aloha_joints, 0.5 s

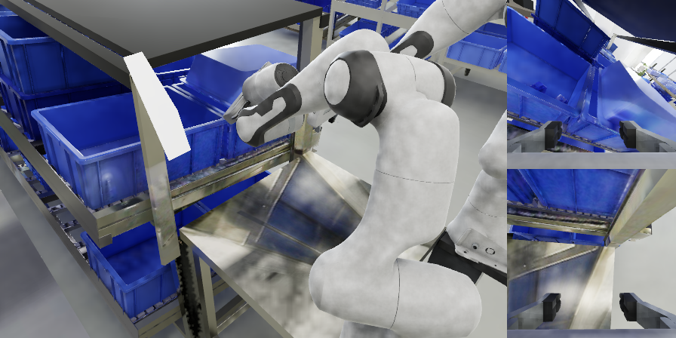R joints -7 2 19 -138 -2 148 53, 509 -198 208, 14 2 -99, 8 -100 -1, 66. L joints -55 27 32 -114 -21 191 14, 680 20 310, 81 -16 -57, 12 -89 43, 66. Camera -106 695 843, 58 -54 -61, -68 -73 0
[-0.962, 0.465, 0.556, -1.993, -0.368, 3.330, 0.252, 0.84, -0.128, 0.030, 0.325, -2.412, -0.034, 2.580, 0.925, 0.85]

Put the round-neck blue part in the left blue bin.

[-0.934, 0.457, 0.529, -1.981, -0.379, 3.329, 0.253, 0.84, -0.128, 0.030, 0.325, -2.412, -0.034, 2.580, 0.925, 0.85]
